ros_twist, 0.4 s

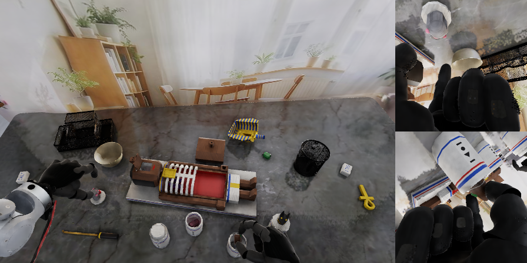R 285 -116 85, 27 95 -18, -96 28 5, 20, tips -11 -135 215, 1 -155 195, -6 -114 116, 1 -118 100, 4 -112 83. L 433 307 92, 6 -45 -89, 99 11 1, 44, tips -25 141 199, -15 190 192, -14 134 98, -5 130 90, 3 129 80. Camera 93 -19 711, 66 1 -75, -1 -100 -2

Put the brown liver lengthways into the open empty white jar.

right_twist: {linear: {x: 0.000, y: 0.000, z: -0.005}, angular: {x: 0.00, y: 0.00, z: 0.02}}
right_gripper: {position: 0.036}
right_thumb: {thumb_x: -0.013, thumb_y: 0.014, thumb_z: 0.005}
right_index: {index_x: -0.011, index_y: -0.022, index_z: 0.014}
right_middle: {middle_x: 0.000, middle_y: 0.000, middle_z: 0.000}
right_ring: {ring_x: 0.000, ring_y: 0.000, ring_z: 0.000}
right_little: {little_x: 0.000, little_y: 0.000, little_z: 0.000}
left_twist: {linear: {x: 0.000, y: 0.000, z: 0.000}, angular: {x: 0.00, y: 0.00, z: 0.00}}
left_gripper: {position: 0.046}
left_thumb: {thumb_x: 0.000, thumb_y: 0.000, thumb_z: 0.000}
left_index: {index_x: 0.000, index_y: 0.000, index_z: 0.000}
left_middle: {middle_x: 0.000, middle_y: 0.000, middle_z: 0.000}
left_ring: {ring_x: 0.000, ring_y: 0.000, ring_z: 0.000}
left_little: {little_x: 0.000, little_y: 0.000, little_z: 0.000}
